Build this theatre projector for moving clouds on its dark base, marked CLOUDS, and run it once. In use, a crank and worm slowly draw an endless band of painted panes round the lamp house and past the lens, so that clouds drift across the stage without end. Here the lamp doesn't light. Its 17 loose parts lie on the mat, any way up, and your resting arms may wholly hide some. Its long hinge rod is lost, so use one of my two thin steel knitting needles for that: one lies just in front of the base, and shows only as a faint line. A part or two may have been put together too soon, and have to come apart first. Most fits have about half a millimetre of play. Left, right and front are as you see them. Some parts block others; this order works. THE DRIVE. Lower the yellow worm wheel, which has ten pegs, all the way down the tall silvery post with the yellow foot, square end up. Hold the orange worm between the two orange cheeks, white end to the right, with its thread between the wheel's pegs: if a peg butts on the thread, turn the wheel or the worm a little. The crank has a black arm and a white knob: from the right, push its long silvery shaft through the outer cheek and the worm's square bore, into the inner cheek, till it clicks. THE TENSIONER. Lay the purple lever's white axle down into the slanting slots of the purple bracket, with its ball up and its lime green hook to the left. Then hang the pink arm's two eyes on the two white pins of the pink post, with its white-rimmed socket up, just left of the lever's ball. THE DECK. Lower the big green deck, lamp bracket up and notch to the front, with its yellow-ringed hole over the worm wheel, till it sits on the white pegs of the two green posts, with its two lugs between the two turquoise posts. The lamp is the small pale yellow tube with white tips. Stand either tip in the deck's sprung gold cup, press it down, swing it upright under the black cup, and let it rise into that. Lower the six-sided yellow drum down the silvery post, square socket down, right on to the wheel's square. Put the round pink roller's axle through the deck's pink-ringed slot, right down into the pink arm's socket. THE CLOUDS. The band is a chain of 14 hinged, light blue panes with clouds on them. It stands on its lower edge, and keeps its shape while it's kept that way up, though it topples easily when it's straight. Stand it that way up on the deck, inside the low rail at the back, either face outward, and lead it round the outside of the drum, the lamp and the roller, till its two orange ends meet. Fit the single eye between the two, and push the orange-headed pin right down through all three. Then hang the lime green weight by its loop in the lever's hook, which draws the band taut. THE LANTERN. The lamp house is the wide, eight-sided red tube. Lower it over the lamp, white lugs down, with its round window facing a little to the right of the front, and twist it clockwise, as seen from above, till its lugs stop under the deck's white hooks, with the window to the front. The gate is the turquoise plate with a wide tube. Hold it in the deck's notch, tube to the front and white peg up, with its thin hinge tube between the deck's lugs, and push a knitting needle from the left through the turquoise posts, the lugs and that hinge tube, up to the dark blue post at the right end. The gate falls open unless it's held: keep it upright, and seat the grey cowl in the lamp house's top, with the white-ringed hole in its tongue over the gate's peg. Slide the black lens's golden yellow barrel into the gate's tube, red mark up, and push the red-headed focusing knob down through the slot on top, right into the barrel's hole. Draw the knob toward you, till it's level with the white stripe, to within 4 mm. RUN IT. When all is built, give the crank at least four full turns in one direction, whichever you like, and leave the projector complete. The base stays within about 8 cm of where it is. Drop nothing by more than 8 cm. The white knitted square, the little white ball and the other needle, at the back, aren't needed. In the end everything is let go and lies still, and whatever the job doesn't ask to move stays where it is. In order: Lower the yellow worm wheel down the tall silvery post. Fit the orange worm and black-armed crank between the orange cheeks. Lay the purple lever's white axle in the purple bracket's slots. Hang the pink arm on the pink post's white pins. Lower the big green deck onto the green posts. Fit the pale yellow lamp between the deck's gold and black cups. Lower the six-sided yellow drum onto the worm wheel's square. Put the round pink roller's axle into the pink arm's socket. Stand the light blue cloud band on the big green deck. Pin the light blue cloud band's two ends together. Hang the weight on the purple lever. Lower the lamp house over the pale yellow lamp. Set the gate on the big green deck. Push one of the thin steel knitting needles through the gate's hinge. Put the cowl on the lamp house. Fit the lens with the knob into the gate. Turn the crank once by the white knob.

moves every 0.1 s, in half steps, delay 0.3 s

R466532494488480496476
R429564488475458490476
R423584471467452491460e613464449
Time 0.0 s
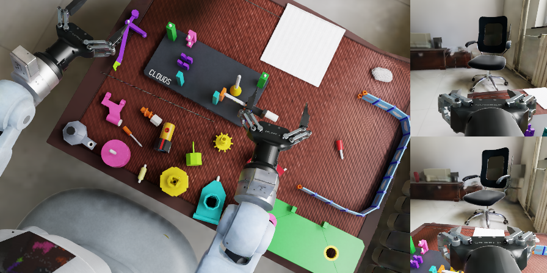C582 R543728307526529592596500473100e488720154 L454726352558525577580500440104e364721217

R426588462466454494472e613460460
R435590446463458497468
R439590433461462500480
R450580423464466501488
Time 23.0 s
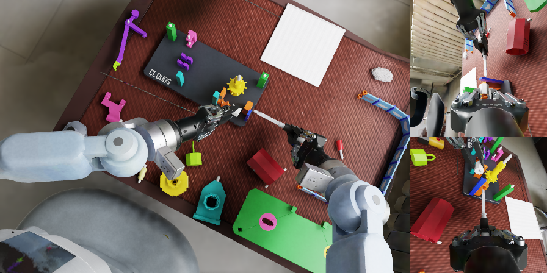C582 R553767295475575562542451576018e560673166 L525759306578547541471586458021e375717266

L498506501
hold
hold
hold
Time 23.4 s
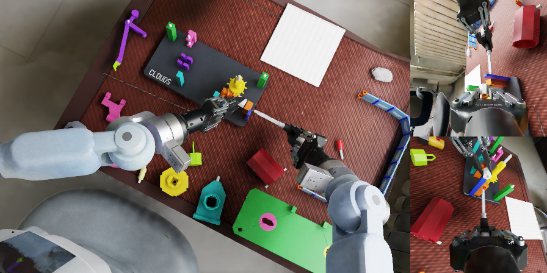C582 R553767295475575562542451576018e560673166 L526760308578546542472587459021e379717267

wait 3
L499500498479498512490
L499502496460498524490
L505486507454496526490
L504486509456496525490
L506484511467496519490e556484530
L504490511473496514490e546488519
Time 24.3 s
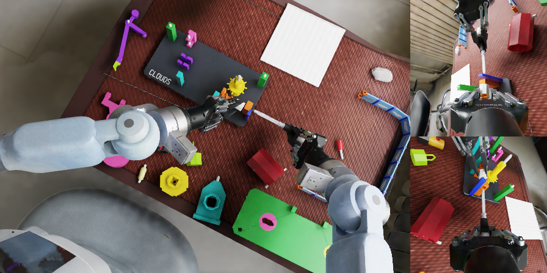C582 R553767295475575562542451576018e560673166 L525762306568569526459564436021e384716271

L504496505486498508490
L502496510
hold
hold
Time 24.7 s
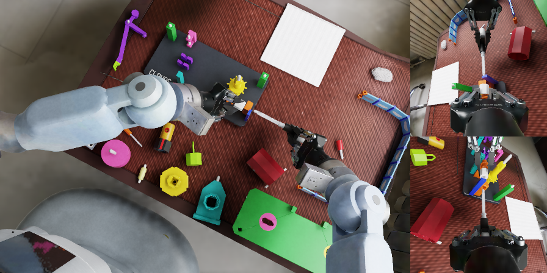C582 R553767295475575562542451576018e560673166 L525760307561578515455550426021e391713276

hold
L502500499
L501498497
L501504497
L502510499
L504514499499500496490
L504516494e499512481
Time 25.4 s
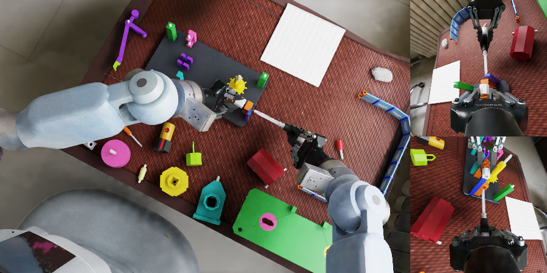C582 R553767295475575562542451576018e560673166 L525761308561578516455550426021e392713276

L500516496496500495490
L503512497495500493490
L500516500496500495490
L499516498
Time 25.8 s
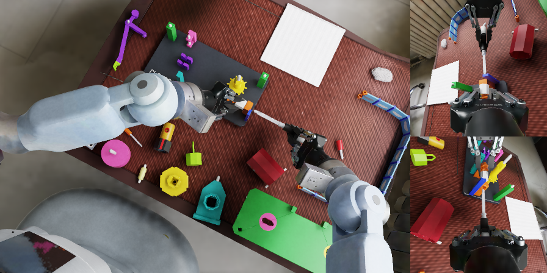C582 R553767295475575562542451576018e560673166 L526763307563576515456550426021e392714274

L501514502
L502512506
L503506507
L502500506
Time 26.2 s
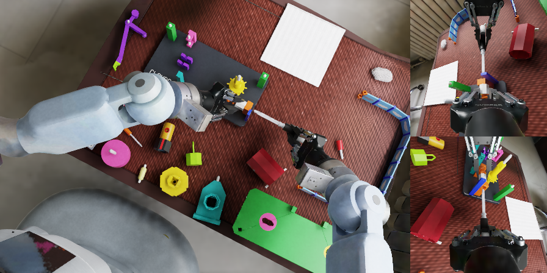C582 R553767295475575562542451576018e560673166 L526766307564575514457550425021e391715272

L502496506
L502496506
L501498504
hold
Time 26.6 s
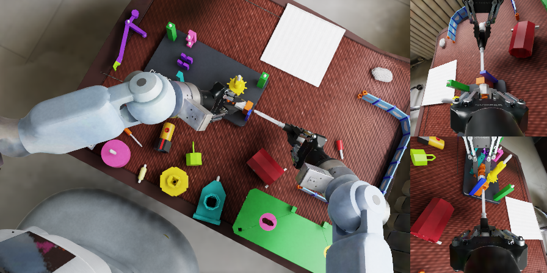C582 R553767295475575562542451576018e560673166 L526767308564576513457550425021e392716272

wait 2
R496500501498500501490 L501498502499498498490
R495500504496500501490 L501498502497498497490
R498500505
hold
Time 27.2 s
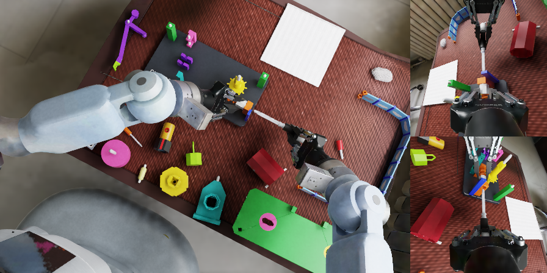C582 R553767295475575561542452577018e560674166 L527767308565575514458550424021e392716272

hold
hold
hold
hold
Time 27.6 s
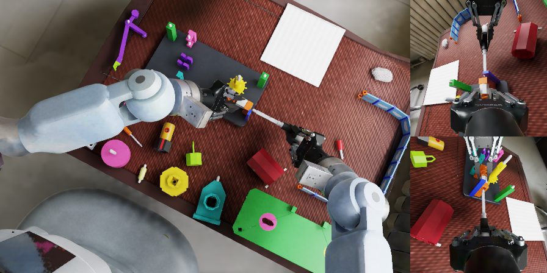C582 R553767295475576561543452577018e560674167 L527767308565575513458550424021e392716272

hold
R493500503
R486500508
R478498510
R480498510
R481498511
R481498511
R481498511
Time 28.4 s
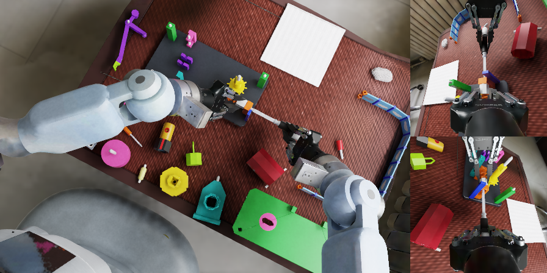C582 R550767297475576560543453577018e560675168 L527767308565575513458550424021e391716272

R482498509
R485498506
R483498506
R482498509
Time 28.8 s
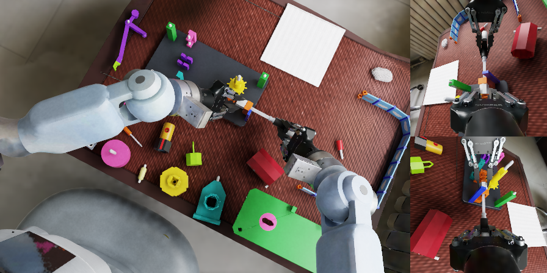C582 R547767298476576560543453577018e560676169 L527767308565575513458550424021e391716272

R482498509
R483498506
R481498507
R485498506
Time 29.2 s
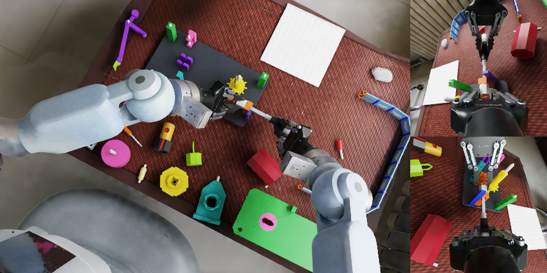C582 R545767300476576560543453577018e559677169 L527767308565575513458549424021e391716272

R491498504
R494498500
R494498500
R494498500
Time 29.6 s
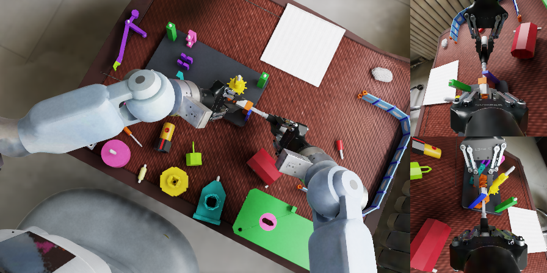C582 R543767300476576560543453577018e559677170 L527767308565575513458549424021e391716272

R494498500
R494498500
R496500501
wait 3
L500500500500500500516
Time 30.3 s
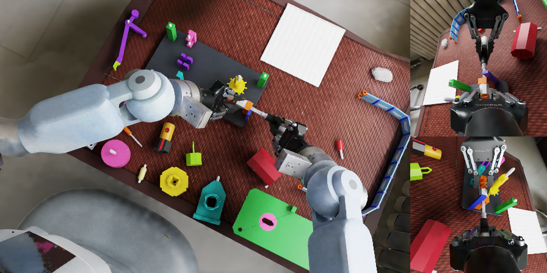C582 R543767301475576561543452577018e559677170 L527767308565575513458549424022e391716272

L500500500500500500516
L500500500500500500513
R504498500
R504498500
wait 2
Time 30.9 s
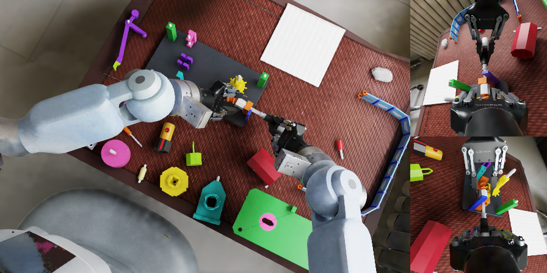C582 R542767301475576560542453577018e559677170 L527767308565575513458549424035e391716272

L490482497
L482468496
L482464496
L486476497
R493500503 L490484495
R486500508499502498490 L490488497
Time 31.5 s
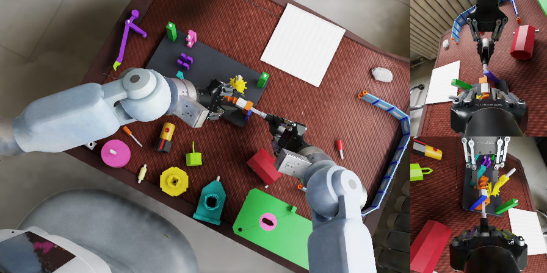C582 R543767301475576560543453577018e559677170 L524761308565575513459550424035e389715273

R484500508 L495492498
R481498507 L497496499
R483500506
R481500507499500498490
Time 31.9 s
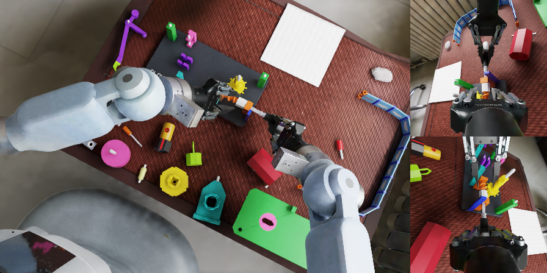C582 R541767302476576560543452577018e559678170 L523759308565574513459550424035e387715273

R485500506
R487500505
R489502504
R492502501
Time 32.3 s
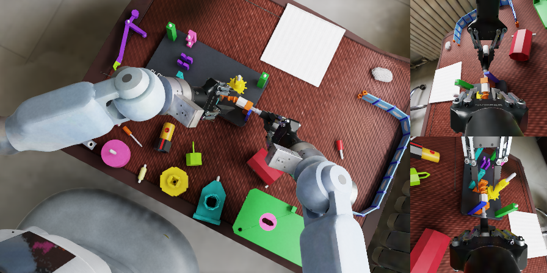C582 R539767303477577560543452577018e559679171 L523759307565575513459550424035e387715273

R496502500
hold
hold
hold
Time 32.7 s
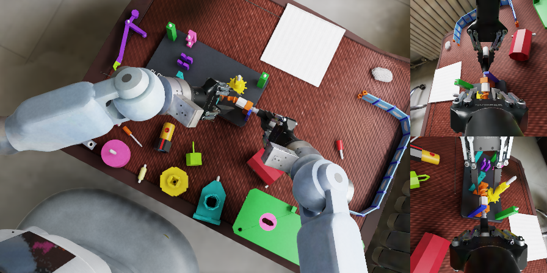C582 R538767303477577560543452577018e559679172 L523759307565575513459550424035e387715273

hold
R500500500
R494500502
R489500506
R491500505
R491498505
R491498505
R491498505
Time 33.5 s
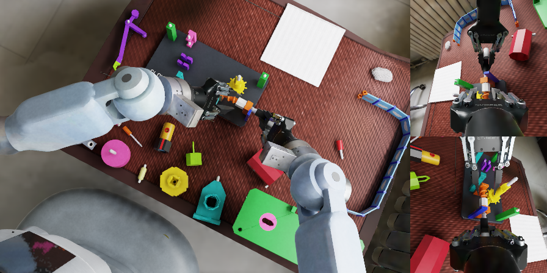C582 R536767304477577560543452577018e559679172 L523759307565575513459550424035e387715273

R494500502
hold
hold
R500500500499502498490
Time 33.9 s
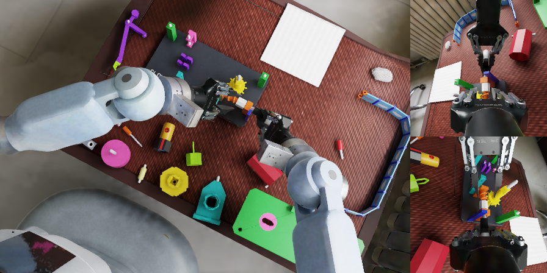C582 R535767305477577560543452577018e558680173 L522759307565575513459550424035e387715273

hold
R491500505515500490490
R485500512533500481490
R484498508522500490490
R484500504
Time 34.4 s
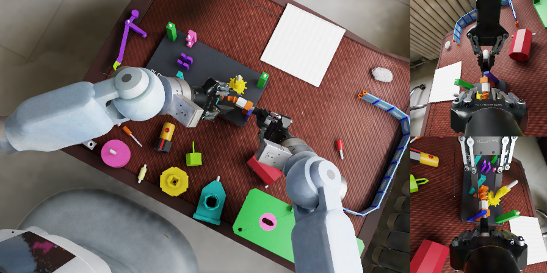C582 R535767305480575563541448575018e558680172 L523759307565575513459550424035e387715273

R487498505
R487498505
R487498505
R487498505
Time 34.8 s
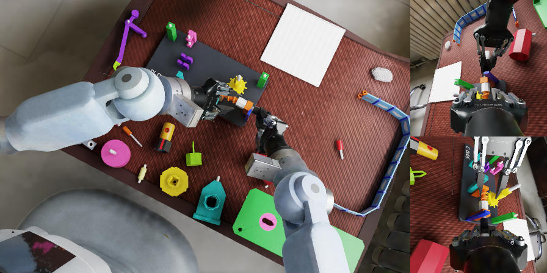C582 R535767305485570570538439569018e557680168 L522759307565575513459550424035e387715273

R487498505
R487498505
R487498505
R487498505
R487498505
R487498505
R487498505
R493498503500502500490
R497498499499504496490
R501498497498504494490
R506498493496506495490
R496498501514504486490
R485498510533500479490
R485500506522500490490
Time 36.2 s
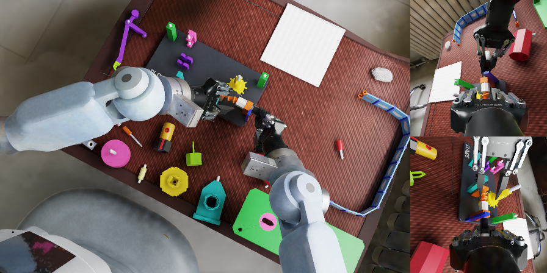C582 R535766305490570571537436567018e557681167 L522759307565575513459550424035e387715273

R488500502
R489498504
R489498504
R489498504
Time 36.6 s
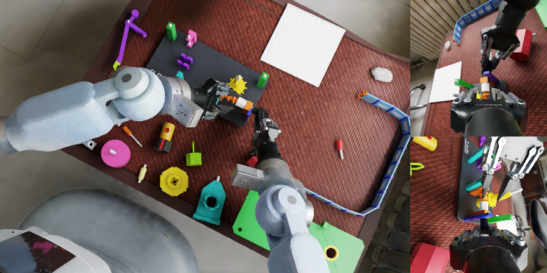C582 R535766306496562579532426559018e556682165 L522759307565575513459550424035e387715273

R489498504
R489498504
R489498504
R489498504
R489498504
R489498504
R489498504
R489498504
R494498502500502500490
R497500499
R501500497500504500490
R504500494499506498490
R496502500482504509490
R485502506467502519490
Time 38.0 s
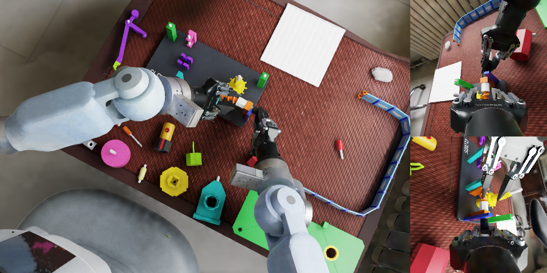C582 R535766306497562579533426559018e556682166 L522759307565575513459550424035e387715273

R488500507479500512490
R489498506495498504490
R487498505
R489500504
